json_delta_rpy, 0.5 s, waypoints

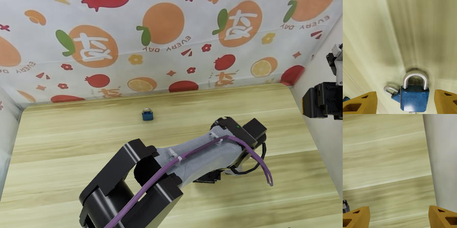R 266 -319 249, 41 -6 -91, -15 -99 0, 53. L 252 -63 39, 30 22 -93, -95 17 -27, 52. Camera 1 39 695, 54 -6 -84, -11 -99 0

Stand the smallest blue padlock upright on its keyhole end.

{"right": {"position": {"x": -0.2, "y": 0.1, "z": 0.4}, "rotation": {"roll": 0.0, "pitch": -0.1, "yaw": 0.0}, "grip": 0.59}, "left": {"position": {"x": -5.9, "y": 5.4, "z": -24.2}, "rotation": {"roll": 3.5, "pitch": 2.3, "yaw": -0.4}}}
